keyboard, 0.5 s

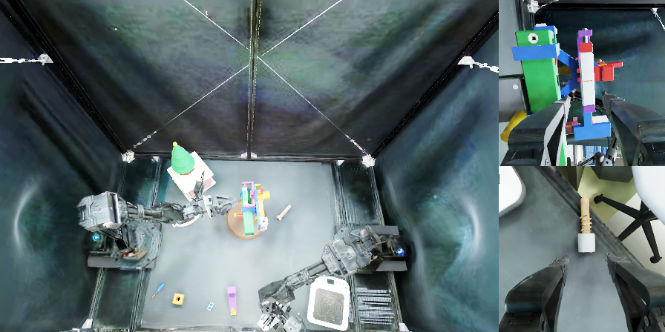R 152 1217 -56, 37 86 -35, -68 -1 -73, 38. L -33 1033 349, 95 -5 30, -6 -100 3, 32. Camera 1256, 2 90 44, 100 -2 0

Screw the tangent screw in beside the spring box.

R> d5 f14 s5 x1
